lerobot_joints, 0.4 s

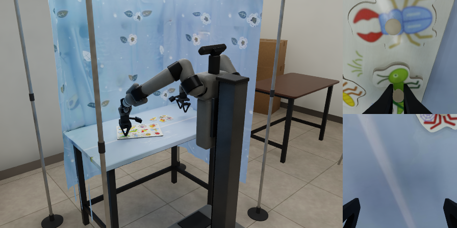R joints -40 42 -42 -89 -25 46 -78, 514 -269 81, 0 0 -100, 94 -33 0, 88. L joints -49 38 -59 -70 -25 0 -66, 508 239 23, 0 1 -100, -93 36 0, 11. Camera -1060 1173 820, 72 -61 -34, -65 -76 0
{"right_j1.pos": -40.4, "right_j2.pos": 42.3, "right_j3.pos": -42.4, "right_j4.pos": -89.2, "right_j5.pos": -24.6, "right_j6.pos": 45.7, "right_j7.pos": -77.9, "right_grip.pos": 98, "left_j1.pos": -48.9, "left_j2.pos": 38.4, "left_j3.pos": -59.5, "left_j4.pos": -70.0, "left_j5.pos": -24.6, "left_j6.pos": 0.3, "left_j7.pos": -65.8, "left_grip.pos": 12}

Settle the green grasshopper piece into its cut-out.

{"right_j1.pos": -40.4, "right_j2.pos": 42.3, "right_j3.pos": -42.4, "right_j4.pos": -89.2, "right_j5.pos": -24.6, "right_j6.pos": 45.7, "right_j7.pos": -77.9, "right_grip.pos": 100, "left_j1.pos": -48.7, "left_j2.pos": 38.1, "left_j3.pos": -59.2, "left_j4.pos": -69.5, "left_j5.pos": -24.8, "left_j6.pos": -0.5, "left_j7.pos": -65.7, "left_grip.pos": 32}
